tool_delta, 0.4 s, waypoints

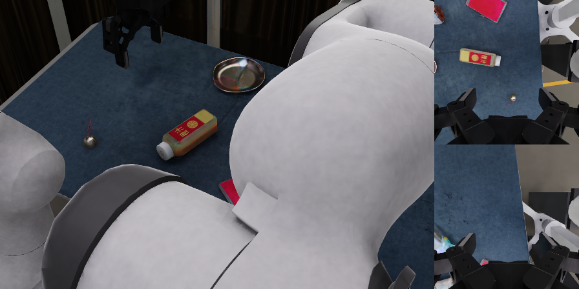R 285 608 513, 0 100 -2, -58 -2 -82, 85. L -136 613 805, -1 100 -1, -57 -2 -82, 85. Camera 924, 0 73 68, 100 0 0

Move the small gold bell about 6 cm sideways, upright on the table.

L462507535500500517492
